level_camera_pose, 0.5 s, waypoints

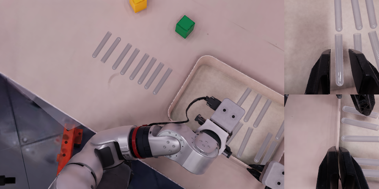R 233 879 70, -64 65 42, 46 -13 88, 4. L 178 892 167, 44 77 46, 79 -9 -61, 24. Camera 922, 0 97 26, 100 0 0
R558720268436565542546487588004 L544723292544577546579491439024

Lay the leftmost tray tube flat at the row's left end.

R558720268437565542546487588000 L545728291545576546578491438025
